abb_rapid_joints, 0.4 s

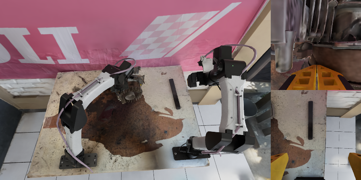R joints -12 76 97 -84 -5 -12, 270 -351 320, 46 -1 -89, 2 -100 1, 94. L joints -40 113 105 -67 -18 -44, 367 72 175, 39 8 -92, 13 -99 -4, 0. Camera -162 -6 917, 56 -2 -83, -7 -100 -2
T_ROB_R: MoveAbsJ [-11.7,76.3,97.3,-84.5,-4.9,-11.6], vmax, fine, tool0;
T_ROB_R: g_MoveTo 94.0;
T_ROB_L: MoveAbsJ [-39.7,113.1,104.6,-66.9,-17.6,-44.5], vmax, fine, tool0;
T_ROB_L: g_MoveTo 0.0;

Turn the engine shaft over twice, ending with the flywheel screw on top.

T_ROB_L: MoveAbsJ [-39.1,112.5,109.9,-64.2,-12.8,-42.3], vmax, fine, tool0;
